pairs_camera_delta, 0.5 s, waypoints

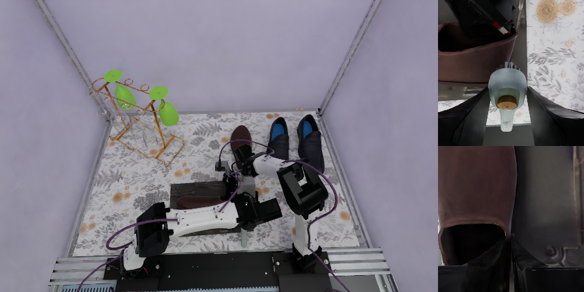R 30 218 978, -75 58 32, 11 -37 92, 5. L 92 239 875, 3 -7 100, 100 -5 -3, 43. Camera 973, 0 -56 -83

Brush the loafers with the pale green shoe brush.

R: position x=+2 y=-3 z=+4 rotation rx=+1.2 ry=+0.5 rz=+0.0 grip=-5 | L: position x=-35 y=-8 z=+15 rotation rx=+0.6 ry=-4.6 rz=-2.4 grip=-43
